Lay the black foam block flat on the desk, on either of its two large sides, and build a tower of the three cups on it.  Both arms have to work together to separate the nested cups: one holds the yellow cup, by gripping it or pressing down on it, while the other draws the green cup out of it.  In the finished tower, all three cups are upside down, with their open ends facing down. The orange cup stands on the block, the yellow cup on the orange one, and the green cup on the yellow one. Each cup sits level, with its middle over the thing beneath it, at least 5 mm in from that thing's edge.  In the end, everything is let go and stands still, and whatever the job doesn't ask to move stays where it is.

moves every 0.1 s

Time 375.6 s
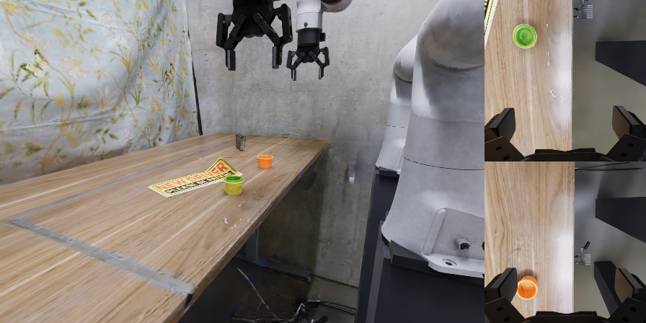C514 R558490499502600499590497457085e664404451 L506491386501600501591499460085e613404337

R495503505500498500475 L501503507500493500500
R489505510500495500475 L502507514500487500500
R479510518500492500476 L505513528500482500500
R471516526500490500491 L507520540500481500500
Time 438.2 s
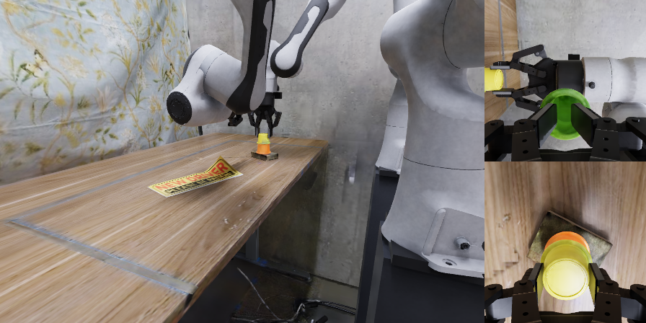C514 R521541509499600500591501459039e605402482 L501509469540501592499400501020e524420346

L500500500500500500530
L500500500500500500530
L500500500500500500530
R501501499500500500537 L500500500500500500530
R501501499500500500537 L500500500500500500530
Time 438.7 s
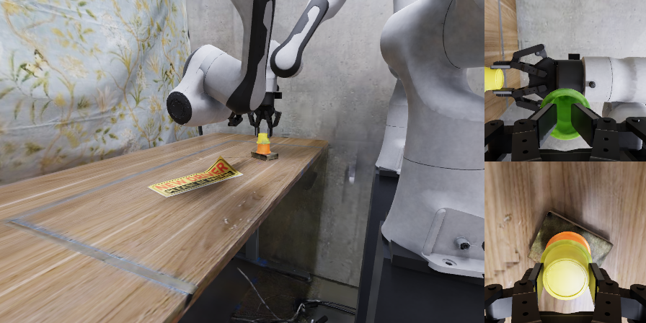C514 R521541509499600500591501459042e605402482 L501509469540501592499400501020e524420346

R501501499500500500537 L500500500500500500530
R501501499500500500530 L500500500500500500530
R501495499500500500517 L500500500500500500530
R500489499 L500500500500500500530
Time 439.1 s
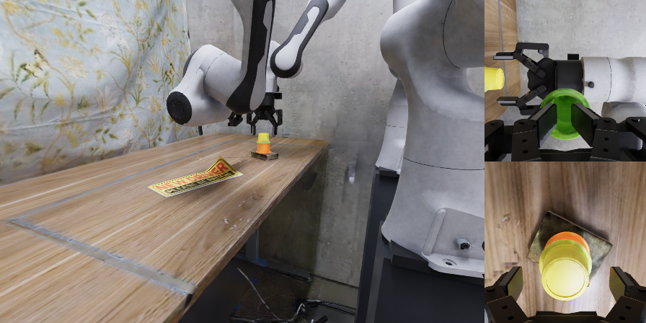C514 R521542509500600500591500459076e605402482 L501509469540501592499400501020e524420346

R500478500 L500500500500500500530
R501467499 L500500500500500500530
R502466498494500502500 L500500500500500500530
R503468496488499505500 L500500500500500500530
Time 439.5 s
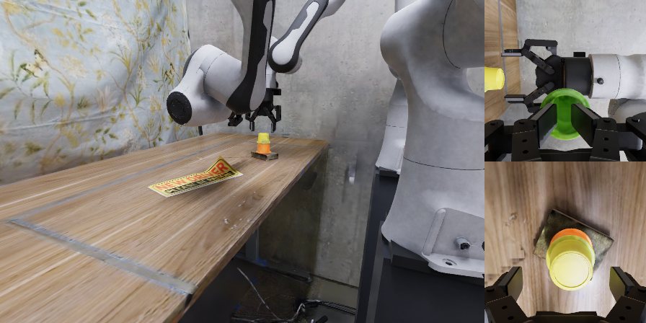C514 R519537509498600497590500457076e606401480 L501509469540501592499400501020e524420346

R504468494482498509500 L500500500500500500530
R505468496478498510500 L500500500500500500530
R504467496476498511500 L500500500500500500530
R502465495475498512500 L500500500500500500530
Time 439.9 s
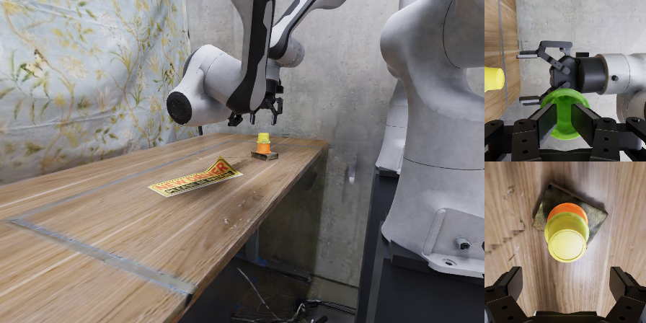C514 R519530507489596475590499457076e610400478 L501509469540501592499400501020e524420346

R498466490475498513500 L500500500500500500530
R495467486475498514500 L500500500500500500530
R493469482474498514500 L500500500500500500530
R491470479474498514500 L500500500500500500530
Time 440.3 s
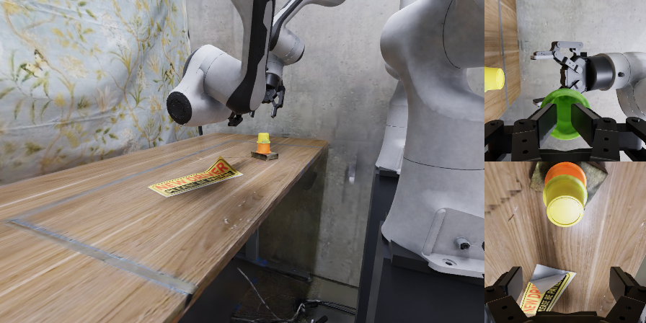C514 R518522503479585451591498458076e612400480 L501509469540501592499400501020e524420346

R490473478474498514500 L500500500500500500530
R487476478474499515500 L500500500500500500530
R486480477473499515500 L500500500500500500530
R485483477473499515500 L500500500500500500530
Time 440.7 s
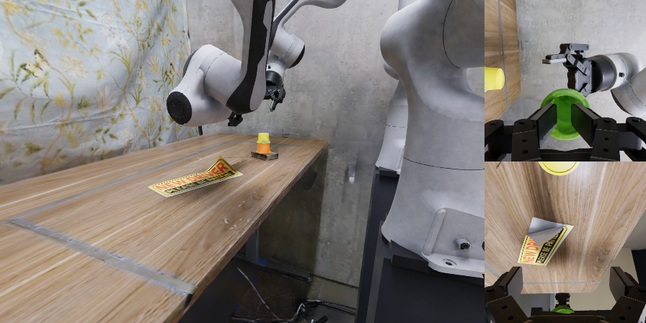C514 R516515496470566431591498458076e611401483 L501509469540501592499400501020e524420346

R484485478473499516500 L500500500500500500530
R483486478473499516500 L500500500500500500530
R482486478472499516500 L500500500500500500530
R482486478472500516500 L500500500500500500530
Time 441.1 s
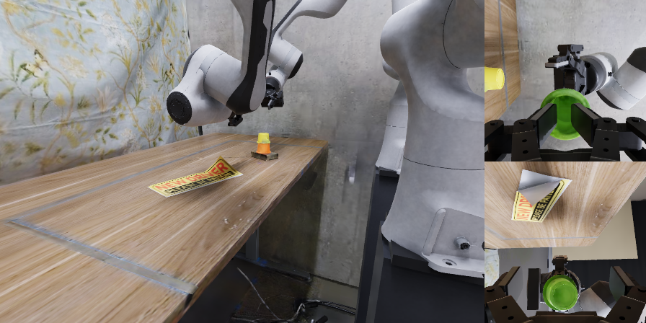C514 R513513488464542417591497459076e607404490 L501509469540501592499400501020e524420346

R482487478472500517500 L500500500500500500529
R482488479473501517500 L500500500500500500529
R485489486480501514500 L500500500500500500529
R486489488483501512500 L500500500500500500529
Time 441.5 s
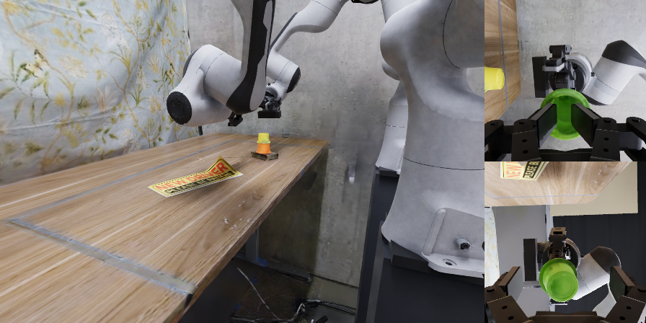C514 R510513481461517409592496460076e601410499 L501509469540501592499400501020e524420346

R486487490486501511500 L500500500500500500529
R486484490487502511500 L500500500500500500529
R488485492490502510500 L500500500500500500529
R489486493493502509500 L500500500500500500529
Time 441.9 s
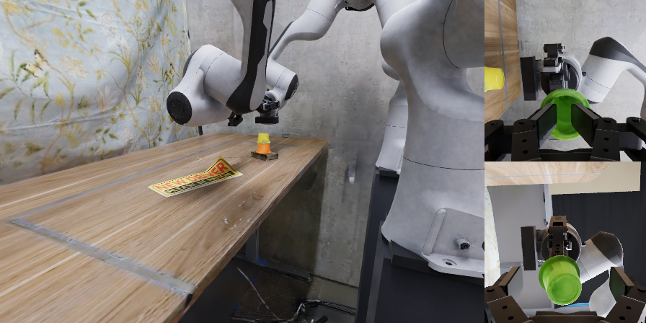C514 R508512478461505408592496461076e598414503 L501509469540501592499400501020e524420346

R490487495495502507500 L500500500500500500529
R490486495497502506500 L500500500500500500529
R491486496498502506500 L500500500500500500529
R492487496498502506500 L500500500500500500529
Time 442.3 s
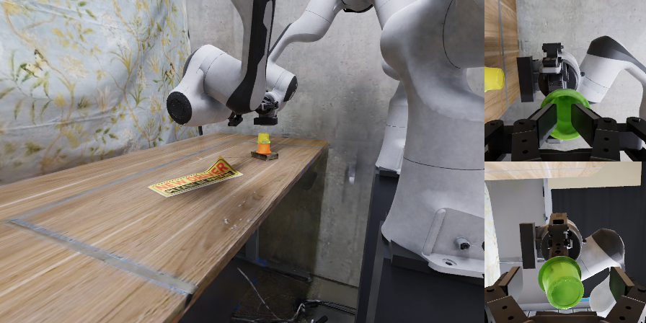C514 R506512476461503408592496461076e597414504 L501509469540501592499400501020e524420346

R492488496499502506500 L500500500500500500529
R493489498499502506500 L500500500500500500529
R494489499499502505500 L500500500500500500529
R494490500499502505500 L500500500500500500529
